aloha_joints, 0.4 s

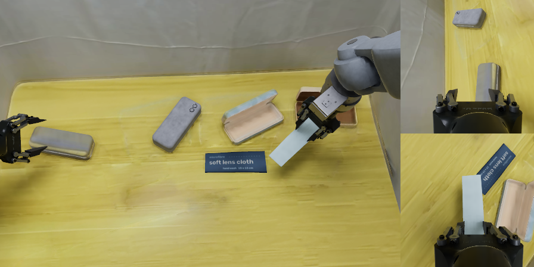R joints 57 45 -141 90 28 11 -31, 460 -402 105, 12 13 -99, 92 36 15, 36. L joints 8 -42 42 -65 3 -22 41, 664 181 124, 39 -59 -71, -70 30 -64, 64. Camera 90 0 1012, 44 -16 -88, -35 -94 0
[0.143, -0.739, 0.734, -1.136, 0.059, -0.383, 0.719, 0.63, 0.990, 0.788, -2.460, 1.569, 0.490, 0.199, -0.539, 0.35]

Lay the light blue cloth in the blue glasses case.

[0.143, -0.739, 0.734, -1.136, 0.059, -0.383, 0.719, 0.62, 0.977, 0.778, -2.423, 1.579, 0.586, 0.096, -0.533, 0.24]
